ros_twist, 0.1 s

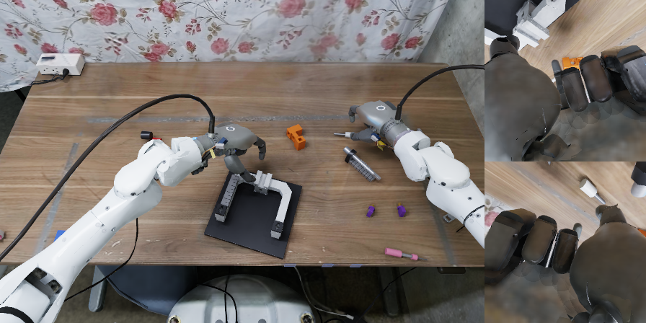R 663 -324 73, 36 4 -93, -93 11 -36, 30, tips -51 -135 239, -51 -174 239, -18 -133 139, 0 -134 138, 15 -145 126. L 510 -34 106, -7 -27 -96, 95 -31 2, 55, tips -68 131 222, -69 199 222, -27 150 121, -12 153 121, 8 162 108. Camera 32 1 866, 55 -1 -84, -1 -100 0

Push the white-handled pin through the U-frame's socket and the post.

right_twist: {linear: {x: 0.028, y: -0.024, z: -0.066}, angular: {x: 0.07, y: -0.01, z: -0.15}}
right_gripper: {position: 0.031}
right_thumb: {thumb_x: 0.000, thumb_y: 0.000, thumb_z: 0.000}
right_index: {index_x: 0.000, index_y: 0.000, index_z: 0.000}
right_middle: {middle_x: 0.000, middle_y: 0.000, middle_z: 0.000}
right_ring: {ring_x: 0.000, ring_y: 0.000, ring_z: 0.000}
right_little: {little_x: 0.000, little_y: 0.000, little_z: 0.000}
left_twist: {linear: {x: 0.000, y: 0.000, z: 0.000}, angular: {x: 0.00, y: 0.00, z: 0.00}}
left_gripper: {position: 0.058}
left_thumb: {thumb_x: 0.000, thumb_y: 0.000, thumb_z: 0.000}
left_index: {index_x: 0.000, index_y: 0.000, index_z: 0.000}
left_middle: {middle_x: 0.000, middle_y: 0.000, middle_z: 0.000}
left_ring: {ring_x: 0.000, ring_y: 0.000, ring_z: 0.000}
left_little: {little_x: 0.000, little_y: 0.000, little_z: 0.000}
